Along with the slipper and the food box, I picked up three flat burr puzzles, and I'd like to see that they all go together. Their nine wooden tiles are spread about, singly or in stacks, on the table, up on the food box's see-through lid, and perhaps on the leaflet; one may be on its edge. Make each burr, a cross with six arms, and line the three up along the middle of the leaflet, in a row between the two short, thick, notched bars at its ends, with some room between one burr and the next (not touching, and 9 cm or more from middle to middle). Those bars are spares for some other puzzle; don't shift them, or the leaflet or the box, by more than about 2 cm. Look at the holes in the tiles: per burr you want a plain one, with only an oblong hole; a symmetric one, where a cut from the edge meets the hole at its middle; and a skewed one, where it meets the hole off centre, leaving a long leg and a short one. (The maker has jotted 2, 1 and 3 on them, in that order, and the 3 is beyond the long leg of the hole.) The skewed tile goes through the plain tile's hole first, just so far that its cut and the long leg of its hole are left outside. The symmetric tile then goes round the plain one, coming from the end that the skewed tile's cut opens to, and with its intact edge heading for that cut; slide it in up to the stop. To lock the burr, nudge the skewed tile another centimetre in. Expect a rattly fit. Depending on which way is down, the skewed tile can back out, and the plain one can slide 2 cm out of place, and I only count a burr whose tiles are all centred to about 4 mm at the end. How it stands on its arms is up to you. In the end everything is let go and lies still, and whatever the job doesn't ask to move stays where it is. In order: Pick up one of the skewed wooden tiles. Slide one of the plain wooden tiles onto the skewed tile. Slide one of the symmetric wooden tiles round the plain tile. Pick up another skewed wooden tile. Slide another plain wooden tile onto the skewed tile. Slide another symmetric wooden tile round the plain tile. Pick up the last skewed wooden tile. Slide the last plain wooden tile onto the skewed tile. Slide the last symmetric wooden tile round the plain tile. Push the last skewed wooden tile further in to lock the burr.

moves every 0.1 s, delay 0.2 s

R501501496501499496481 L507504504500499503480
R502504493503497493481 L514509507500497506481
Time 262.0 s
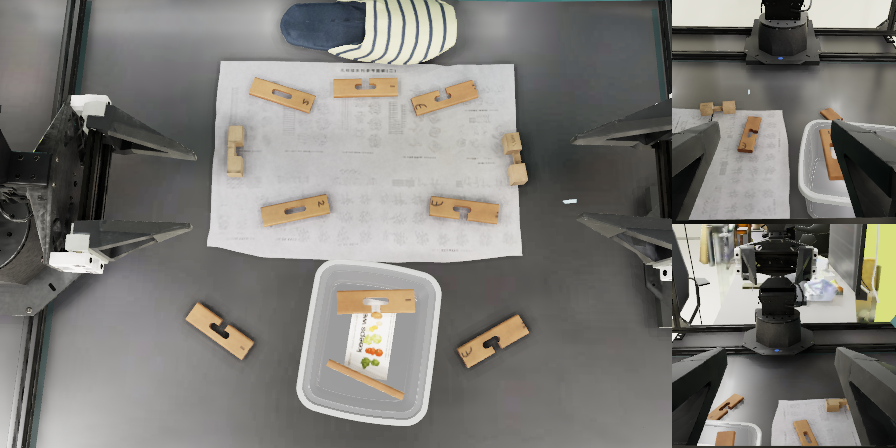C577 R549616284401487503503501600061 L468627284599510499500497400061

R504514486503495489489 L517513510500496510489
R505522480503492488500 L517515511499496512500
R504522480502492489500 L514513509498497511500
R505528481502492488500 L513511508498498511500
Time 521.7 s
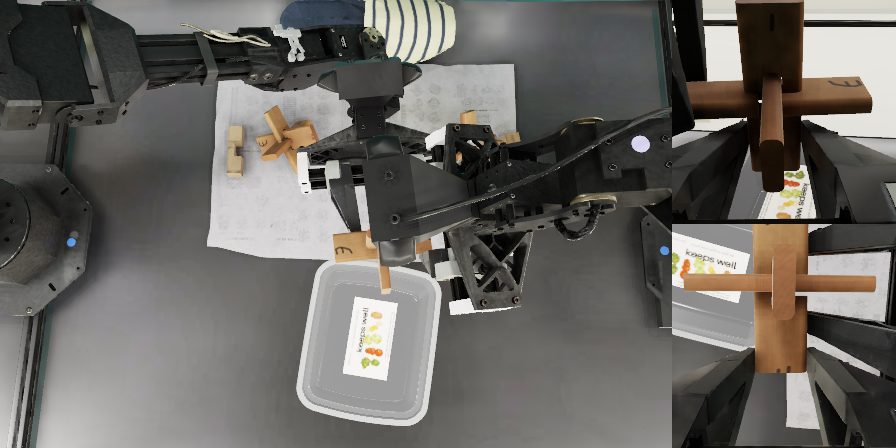C577 R519640276462592495490501599027 L509645272509498400400500491027

R501500502 L500501507
R501500502 L500500506
R501501502 L500501507
R501501503 L500501507
R501501502 L500502507
L500501507
R501501502 L500501506
R501501501 L500501507
R501501502 L500501507
R501501502 L500501503500499500515
L500500499500499500515
L500500498500499500513
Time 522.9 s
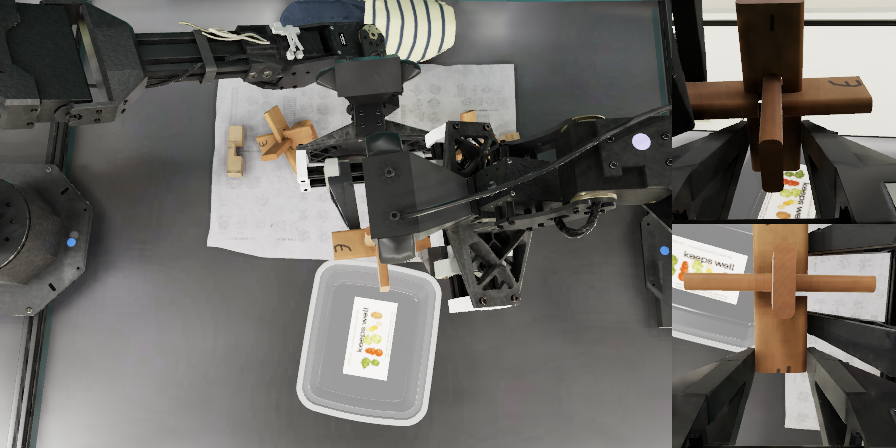C577 R519639276462592495490501599027 L509645272509499400400500491027

R500501493
R500501493 L501499503
R500500494 L501498504
R500501494 L500499509
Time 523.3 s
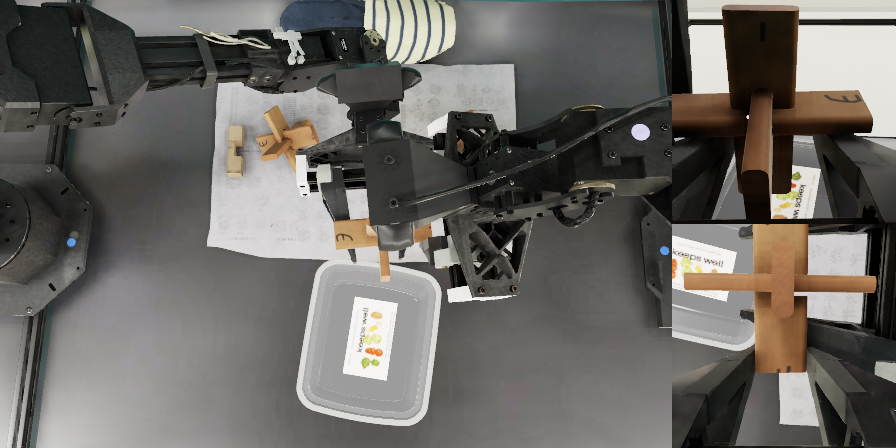C577 R519639278463593496492501600027 L508645271507499400400500493041

R500501495 L500499515
R500501496 L499499525
R501500497 L499499534
L499500545
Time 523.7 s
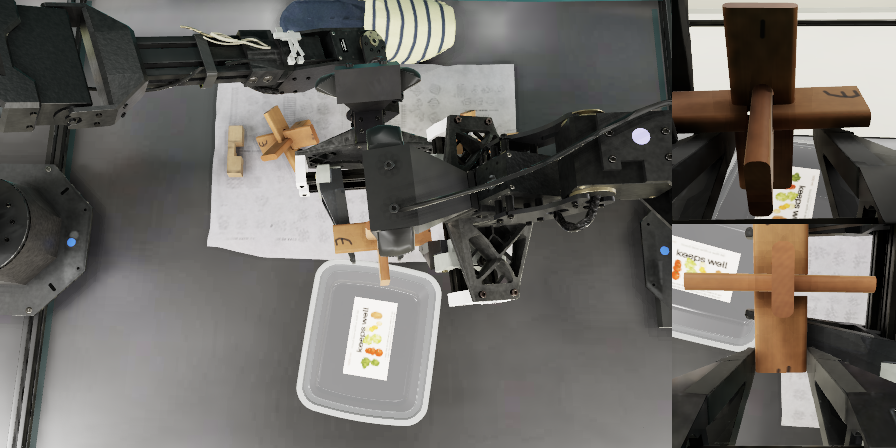C577 R519639277462593496491501600027 L508645271507498400400500493041

L499504550
R502503503497503497490 L497505547
R505505506495505494490 L495504543
R511510513493508491490 L487499539
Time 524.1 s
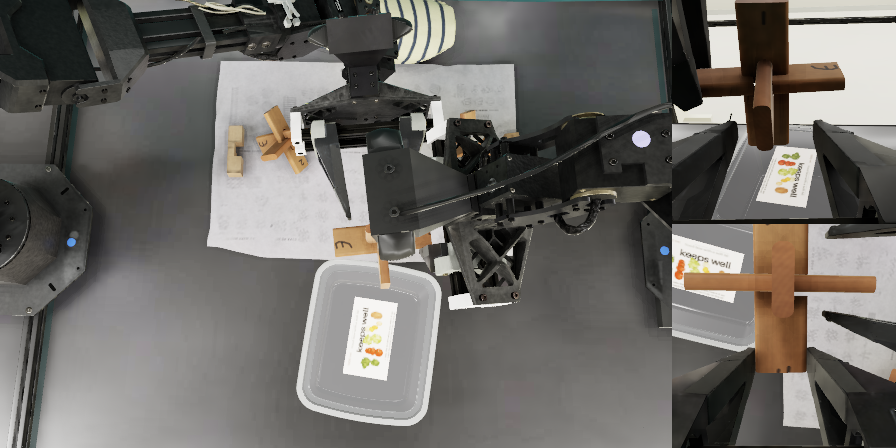C577 R519639277463593495491502600027 L507643284507498400400502493041

R514512519492510490490 L480496537
R515512519492510490490 L478494534
R518515522491510489490 L473486528
R520518522490509489490 L468480521
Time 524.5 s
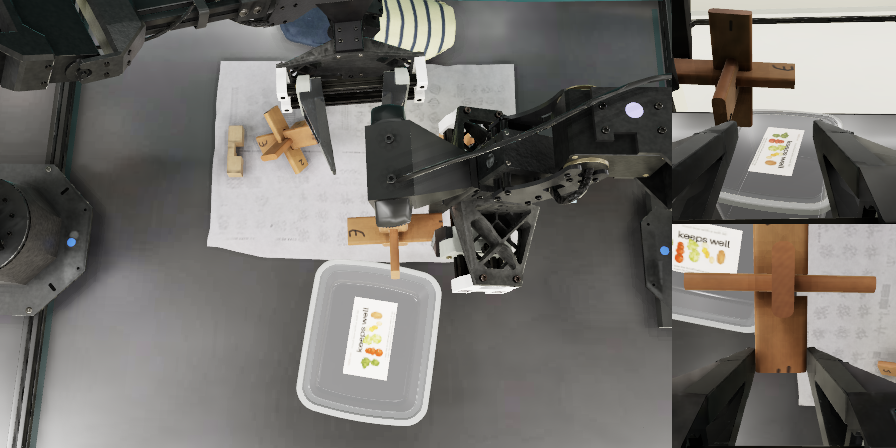C577 R523641280470595490499510599027 L503642295507498400400502493041

R520518523490509490490 L468480516
R517519525490509491490 L468478512
R515521526489509491490 L467476508
R513521526490508491490 L469476506
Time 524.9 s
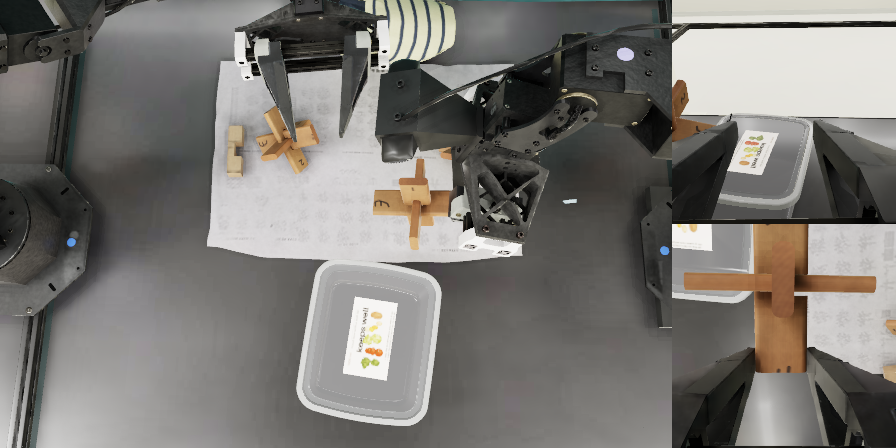C577 R530646287479596482512521597027 L493636300507498400400501492041

R508522527489509491490 L471475503
R504523527488509491490 L472473500
R501522526489508492490 L475474498
R494521526489508493490 L479472495
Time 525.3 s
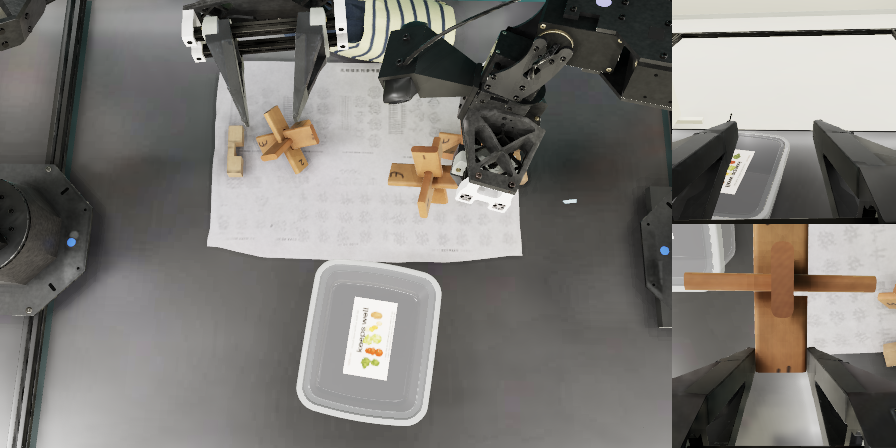C577 R534653295485595472525531592027 L482626300507498400400502493041

R487520526488508494490 L483470493
R486519526489508495490 L486470492
R483520525488509495490 L493470489
R479522524487509495490 L500470485
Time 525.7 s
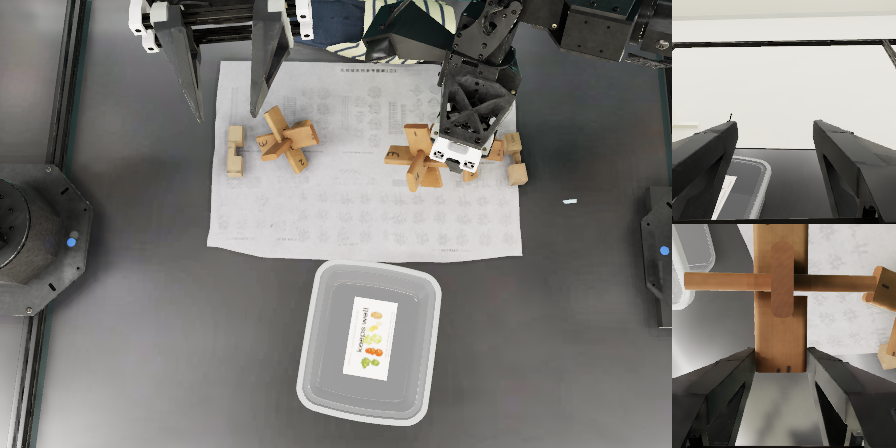C577 R532661304490591461538540583027 L475615296507499400400502493041

R478520521488508496490 L505473484
R480518518489508497490 L509484488
R483516514490507497490 L511495494
R486514511491506498490 L511501498
